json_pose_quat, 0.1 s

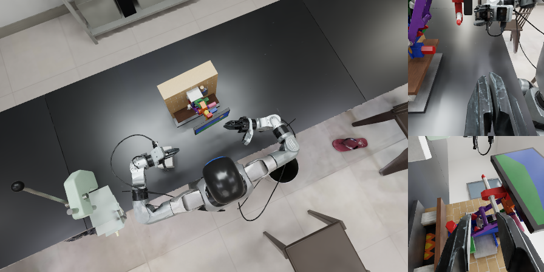R 228 -127 178, 34 93 17, 6 -20 98, 25. L 212 115 198, 0 -97 -23, -100 -1 2, 0. Camera 17 69 1189, 20 -8 -98, -41 -91 -1
{"right": {"position": [0.228, -0.127, 0.178], "rotation": [0.084, 0.153, 0.625, 0.761], "gripper": 0.025}, "left": {"position": [0.212, 0.115, 0.198], "rotation": [0.442, 0.561, -0.548, 0.435], "gripper": 0.000}}

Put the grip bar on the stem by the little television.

{"right": {"position": [0.227, -0.130, 0.175], "rotation": [-0.029, 0.250, 0.612, 0.749]}, "left": {"position": [0.211, 0.118, 0.199], "rotation": [0.443, 0.564, -0.546, 0.433]}}
